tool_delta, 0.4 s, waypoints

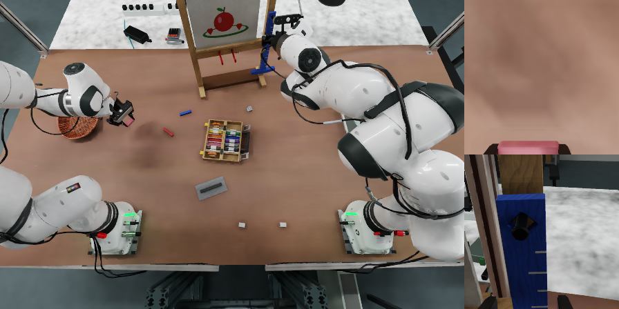R 159 618 786, -19 44 88, 98 0 21, 46. L -529 867 515, 3 100 0, -59 1 -81, 44. Camera 928, -1 93 36, 100 1 0

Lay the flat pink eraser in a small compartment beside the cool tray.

R381614446496447507501 L612386473498498525459
